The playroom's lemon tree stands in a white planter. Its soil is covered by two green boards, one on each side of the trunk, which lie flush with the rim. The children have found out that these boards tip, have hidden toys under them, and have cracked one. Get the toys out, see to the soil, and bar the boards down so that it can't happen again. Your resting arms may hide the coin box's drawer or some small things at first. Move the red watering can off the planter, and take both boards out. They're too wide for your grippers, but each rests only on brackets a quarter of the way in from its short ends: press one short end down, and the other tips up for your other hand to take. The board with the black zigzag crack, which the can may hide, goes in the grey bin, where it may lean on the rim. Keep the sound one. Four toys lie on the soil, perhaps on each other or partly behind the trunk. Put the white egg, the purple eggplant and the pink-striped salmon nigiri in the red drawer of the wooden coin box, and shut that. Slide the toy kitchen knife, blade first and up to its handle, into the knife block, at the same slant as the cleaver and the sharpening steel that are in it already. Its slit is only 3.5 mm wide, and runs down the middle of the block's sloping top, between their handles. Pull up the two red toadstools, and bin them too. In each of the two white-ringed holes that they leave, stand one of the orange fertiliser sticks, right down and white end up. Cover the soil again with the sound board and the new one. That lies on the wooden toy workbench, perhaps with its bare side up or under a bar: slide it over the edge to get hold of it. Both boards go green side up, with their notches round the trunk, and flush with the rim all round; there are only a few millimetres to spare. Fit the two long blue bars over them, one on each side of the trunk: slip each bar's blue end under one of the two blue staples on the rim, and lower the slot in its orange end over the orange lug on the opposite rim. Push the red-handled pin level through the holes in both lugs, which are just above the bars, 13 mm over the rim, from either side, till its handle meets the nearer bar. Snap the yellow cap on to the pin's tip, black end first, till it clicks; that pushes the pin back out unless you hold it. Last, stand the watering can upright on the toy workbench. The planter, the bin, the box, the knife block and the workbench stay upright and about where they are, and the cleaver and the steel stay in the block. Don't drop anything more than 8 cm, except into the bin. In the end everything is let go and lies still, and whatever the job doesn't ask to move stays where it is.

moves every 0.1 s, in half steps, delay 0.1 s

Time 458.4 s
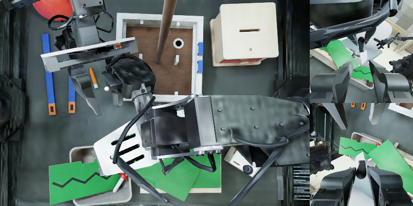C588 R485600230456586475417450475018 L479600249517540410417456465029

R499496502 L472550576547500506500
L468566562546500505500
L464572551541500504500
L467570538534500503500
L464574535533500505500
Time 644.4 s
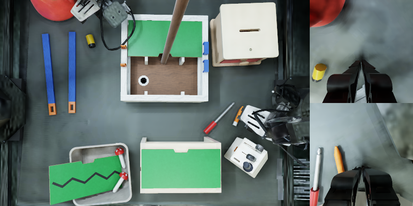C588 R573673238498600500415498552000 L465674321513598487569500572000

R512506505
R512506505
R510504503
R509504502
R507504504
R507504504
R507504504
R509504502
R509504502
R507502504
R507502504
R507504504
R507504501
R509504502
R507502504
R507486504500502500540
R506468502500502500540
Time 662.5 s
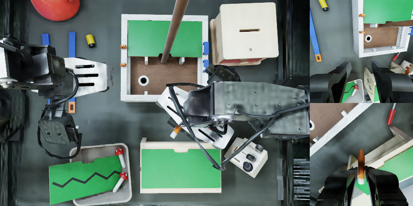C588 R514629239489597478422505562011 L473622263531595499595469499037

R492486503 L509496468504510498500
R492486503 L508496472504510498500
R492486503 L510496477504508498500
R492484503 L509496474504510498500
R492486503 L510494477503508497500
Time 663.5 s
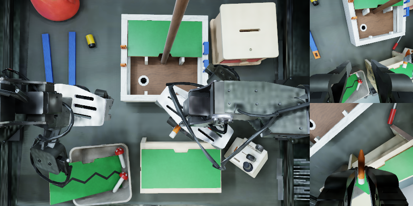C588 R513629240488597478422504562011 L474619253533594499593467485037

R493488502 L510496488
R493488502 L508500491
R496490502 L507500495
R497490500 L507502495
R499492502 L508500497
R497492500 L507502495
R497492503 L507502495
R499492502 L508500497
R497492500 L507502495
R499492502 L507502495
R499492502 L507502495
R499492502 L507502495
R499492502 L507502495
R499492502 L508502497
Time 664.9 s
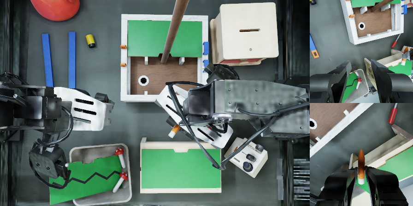C588 R513628240487597478422504563011 L474618251534594499593467484037

R499492502 L507504498
R499492502 L503502500
R499492502
R498492499
R511490499489504507490 L518500492508506499500
R524490502480506512490 L534498482515512497500
R536492504470510516490 L553494472522518495500
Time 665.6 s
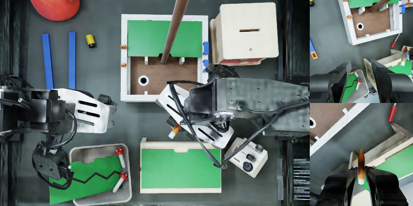C588 R513627240485596475423504563011 L476618251534594501592467481037

R538496501465510520490 L563492467526522494500
R530498499463512521490 L570490465529524493500
R521502497461512521490 L571490466531524492500
R508500494461512521490 L571490466532526493500
R500500494462512520490 L567490468532524493500
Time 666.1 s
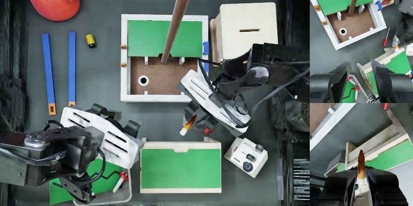C588 R519627241469582453426510567011 L490617243539591514586469459037

R497500495473508513490 L547492479522516495500
R491500495475508510490 L540492484517514496500
R488500492477506509490 L537492487517512496500
R485504493478506507490 L536494486517512496500
R488506492482506506490 L529494485515512497500
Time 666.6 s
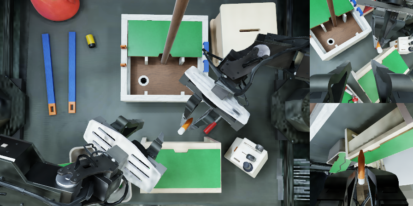C588 R517626240457568440429515568011 L501616238544587523579475444037

R494508495487504502490 L519494490510508498500
R494508498487502502490 L516494493507506498500
R493506496487502502490 L515492495507506498500
R493506496487504502490 L515494495507506498500
R494506495490502502490 L512496495507504498500
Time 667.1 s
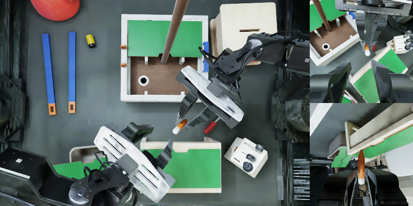C588 R514626240452560436430518569011 L505616235546585526575478438037

R495508496490502502490 L511496496507504498500
R495508496490502502490 L512494495507506498500
R495508496490504502490 L511494496507506498500
R498508496493502499490 L507494498504504498500
R503508497 L504492498
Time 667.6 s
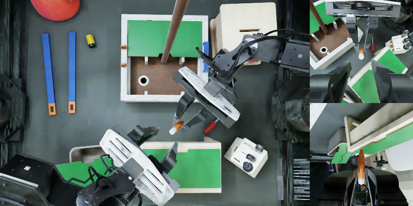C588 R512626239450555433430519569011 L507616234548584528573480435037

R504508498 L503494503
R504506498 L502494501
R504506498 L502494501
R503506497 L500494503
R503506497 L500494503
R504506495 L500494500
R504506495 L500494503
R504506498 L500494500
R504506498 L500494500
R504506495 L500494503
R504506498 L500494500
R504506498 L506500505
R504506495 L514506512503500500500
R504506495 L517510514
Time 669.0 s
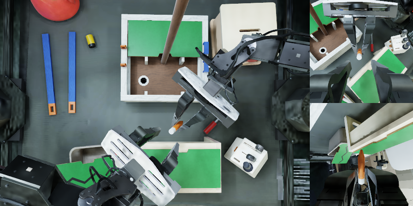C588 R512626239450555433430520569011 L508616234548583527573480434037

R504506495 L514510517
R504504495 L513510519
R505506497 L512510520
R504506498 L507510519
R503504497 L506510518
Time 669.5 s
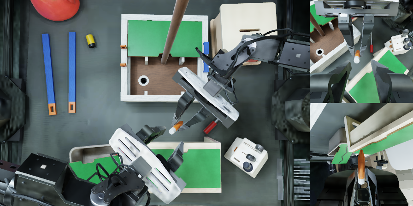C588 R512626239450555433430520569011 L511619234548583527572480434037

R503504497 L504510517
R503504500 L503514518
R503504497 L503512518
R503504497 L502514520
R503504497 L500514518
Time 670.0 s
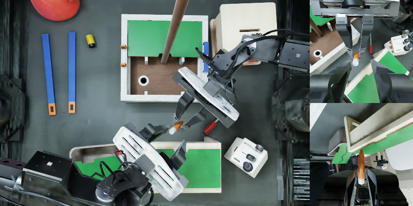C588 R512626239450555433430520569011 L512621235549583527572480433037

R503504497 L497510516
R503504497 L497508516
R503504497 L497504516
L497506516
L497506516
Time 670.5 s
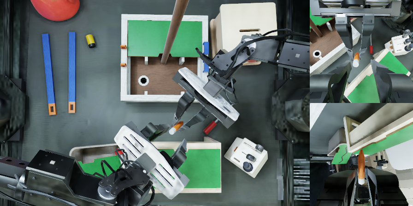C588 R512627239450555433431521569011 L513622235549583527572480433037

L495506515
L497504516
L497502516
L495504515
L497502516
L495504515
L495504515
L495504515
L497502516
L495504515
L497502513
L497500510
L498500509
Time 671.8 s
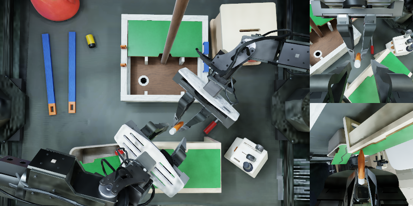C588 R512627239450555433431521569011 L513622236548583528572480433037

L498500509
L497500510
L498500511
L498500509
L498500509
L498500509
L498500511
L498500509
L498502511
L498504517500498497500
L498502517
L497498516
L498492509
L499492502
L499492502
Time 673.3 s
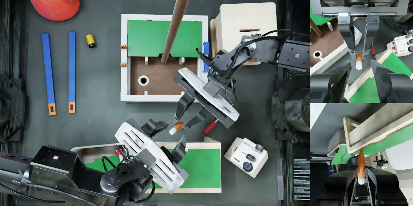C588 R512627239450555433431521569011 L513624237549583528572480434037

L497492500
L499492502
L499492502
L499492502
L500492503
L500492503
L500492503
L500492500
L500492500
L500492500
L499492502
L500492503
L500492500
L498492499
L500492500
L500492500
L500492500498500499463
L500492500498500499463
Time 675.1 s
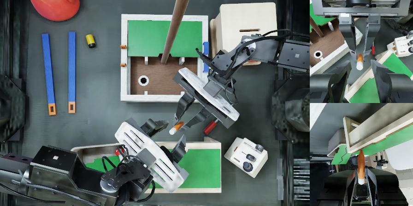C588 R512627239450555433431521569011 L513624237548583528573480434030

L499494502500500500477
L501492498500502497490
L500492500501502498490
L501490498500502497490
L501492498
R499498504 L503492500
L501490498
L501492498
L503492500
L503492500
L500494500
L501490498
L501492498
L503492500
L503492500
L501492498
L501490498
R499500502500500500520 L501486498
R499500502500500500520 L501482498
R500500500500500500515 L500484500
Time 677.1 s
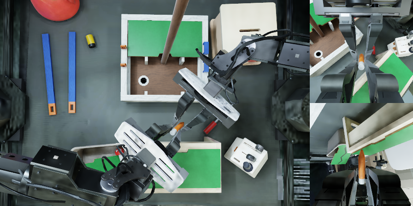C588 R512627239450555433430521569021 L513624237548583528573480434011

R501498493 L501482498
R502500491 L501486498
R501498490 L500486500
R502500491 L489492519493498508490
R503500490 L479500537487496515490
R503500490 L466504561480490523490
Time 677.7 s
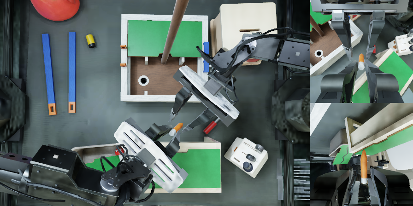C588 R512627240449555434431521570029 L511625238545585527573482434011

R501498490 L462504575478486526490
R503498487 L468500562483488520490
R508500475498492499500 L460510571484486525490
R510500467498488499500 L450516589481484531490
R510498467498488499500 L461512585486484525490
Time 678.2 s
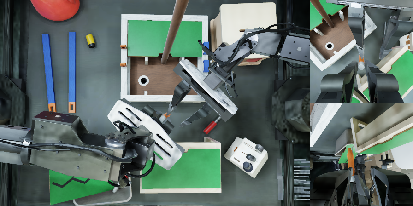C588 R511627243446555436434520572031 L505627247529594516578486439011

R522482493500490500500 L467512572483486523490
R534466519500492500500 L466518555479492527490
R528470519 L475514539485494521490
R513466500513488500500 L476514543487492518490
R501466472525478498500 L475516539484494518490
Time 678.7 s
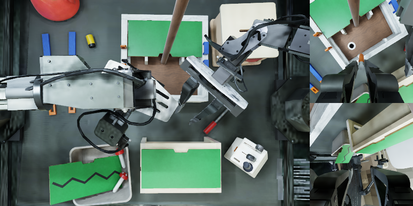C588 R516624246450556434432521570030 L497630262510599507585495448011

R490466444535470499500 L476530537484494518490
R482474429538466498500 L479540540487494515490
R477478422541466498500 L487544521492496509490
R476482424541468498500 L492546506495500506490
R473484406540462500500 L494550513499496504490
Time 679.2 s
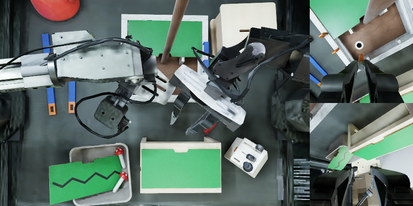C588 R512619238462573443422508562030 L494636267500600499586499449011

R475492413539464497500 L494540513
R473496427539468497500 L492536506
R473498430541468498500 L493532502
R475504428541468498500 L493528502
R474506425541468498500 L493526502
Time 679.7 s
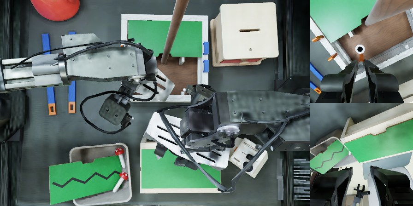C588 R506619222476588460410495542030 L494643268500600499587500450011

R476512427539468497500 L493524502
R476512430539468497500 L492524501
R478510436538472498500 L492524501
R481508439535474499500 L493522502
R485506447530478499500 L493522502
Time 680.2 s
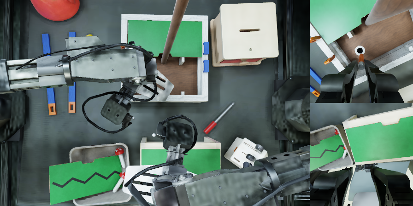C588 R499623208486597482403490521030 L494646268500600499587500450011

R488502453524480500500 L493522502
R488502461520484501500 L490516502
R490502465517486502500 L490512502
R495506469514488502500 L490508502
R498510475511488502500 L493508502
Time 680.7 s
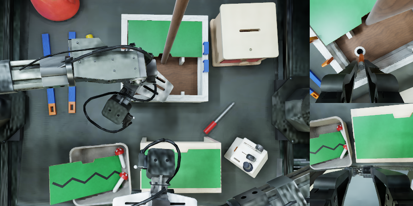C588 R496627201490599496401490509030 L494648268500600499587500450011

R500512479507492504500 L493506502
R502510483505494504500 L493506502
R505510485505494504500 L493506502
R509516487504494501500 L493506502
R509516487504494501500 L493506502
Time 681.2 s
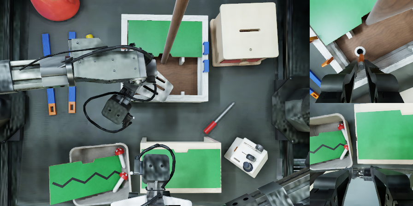C588 R495631199489599499401489506030 L494648268500600499587500450011

R510514488503494500500 L493504502
R510506488 L496504502
R510504488
R509506489
R509506489
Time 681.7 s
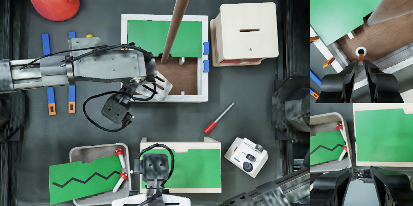C588 R495634199489599499401489506030 L494649269499600499587500451011

R509506489
R510506488
R509506489
R509502489
R509498489
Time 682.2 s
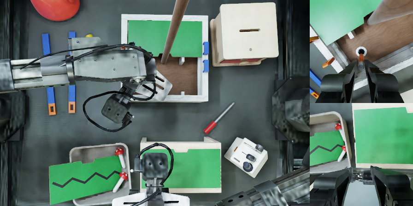C588 R494636199489599499401489506030 L493649269499600499587500451011

R511496491
R511496491
R509494489
R506492490
R506492490
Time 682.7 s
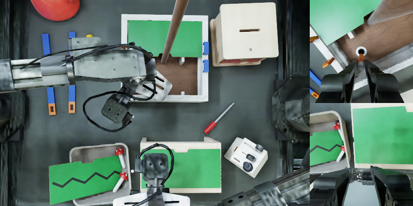C588 R495637198490599499401490505030 L493649269499600499587500451011

R507492492
R507492492
R507492492
R507492492
R507492492
R505492494
R504492495
R501492498
R500492500
R500494500
R500494500
R500494500
R500494500
R500494500
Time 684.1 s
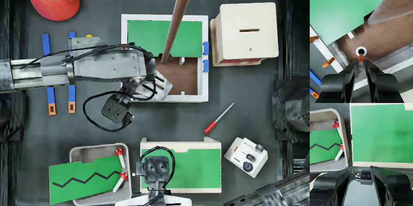C588 R496637198490599500401490504030 L493649269499600499587500451011

R498494499
R498494499
R500496500
R500496500
R498494499
R498496499
R498494499
R498494499 L500506500
R497494500 L498512499
R497496500 L500516500
R498496499 L500518500
R497496500 L498518499
R497496500 L498518499
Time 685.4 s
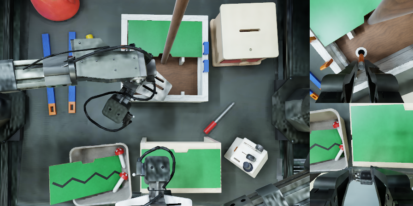C588 R496637198490599500401490504030 L493651269499600499587500451011

R497494500 L498520499
R498496499 L500522500
R498496499 L498520499
L497520497
L497518495
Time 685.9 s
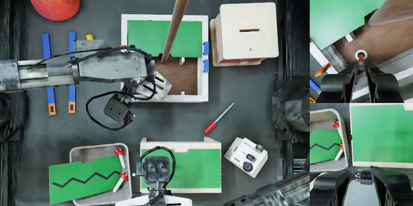C588 R496637198490599500401490504030 L494654269500600499587500451011

R498496499 L497518495
L498516496
L497516495
L497516495
L497516495
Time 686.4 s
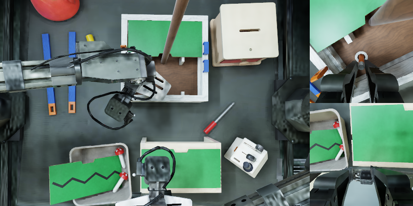C588 R496637198490599500401490503030 L494657269500600499587500451011

L497512495
L497510495
L497506495
L497506495
L497506495
L497506495
L497504495
L497504495
L497504495
L497504495
L497504495
L497504495
L497504497
L497502497
L497502497
L498502496
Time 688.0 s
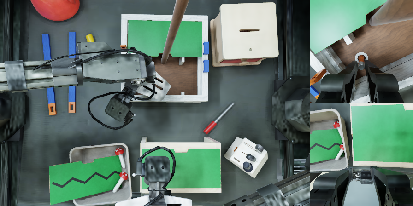C588 R496636197490599500401490504030 L494658269500600499587500451011

hold
L497502497
L498502496
L498502496
L498502496
L498502496
L498502496
L497502497
R500500500500500500470 L497502497499500502514
R500502500500500500470 L500502497497500500514
R500502500500500500483 L501500498500500500511
L506496502
L506494502
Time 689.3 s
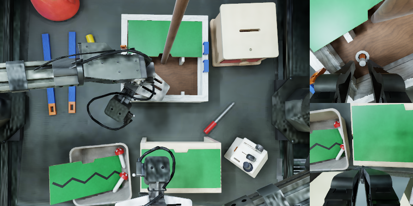C588 R496636197489599500401489503000 L493659269498600498587501452023

L506494502
L506496502
L505468504
L505442504
R510500501 L506416502
R519502503 L509396502501500493500
R519504503 L511416502499500492500
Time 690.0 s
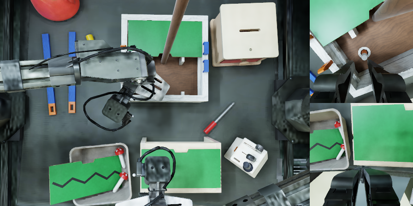C588 R496636197488599500401488503000 L491653268495600498587503451024

R523508501 L492430493495488493500
R527512502 L470440485491476495500
R526518504 L450452476486466498500
R521526503 L435474471482462500500
R514522502 L456486484487474500500
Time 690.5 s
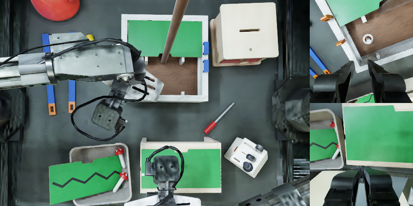C588 R500636198488599499401488503000 L485643264495599490593501464024

R511526502 L455490485487472500500
R507530504 L446492477486466501500
R506526502 L459490486490474499500
R506528502 L458494485489472501500
R505534504 L446498477486464504500
